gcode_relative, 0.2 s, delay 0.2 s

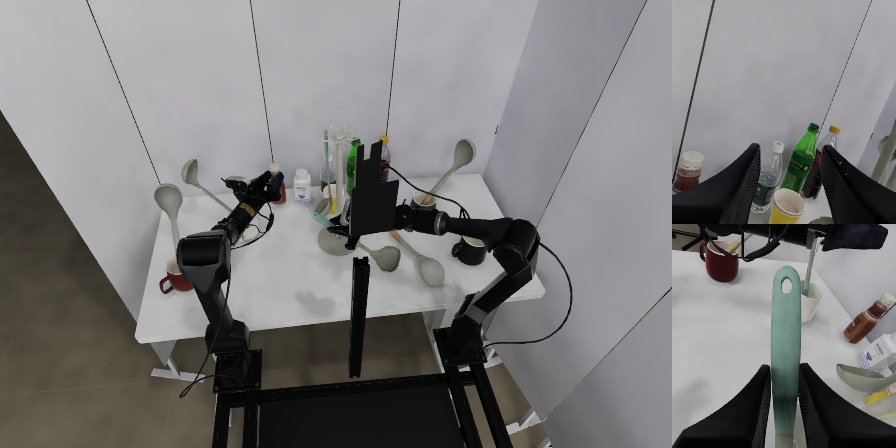R 243 21 229, 43 77 -47, 90 -33 29, 19. L 417 175 276, 80 -57 17, -59 -75 30, 43. Camera -544 105 1044, 69 -8 -71, -12 -99 0

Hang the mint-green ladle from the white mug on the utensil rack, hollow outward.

T1 G91 G1 X7.0 Y-21.5 Z38.9 A8.3 B-0.6 C-9.7 S0.0
T2 G91 G1 X4.7 Y40.2 Z-29.6 A-3.2 B4.7 C11.4 S43.6
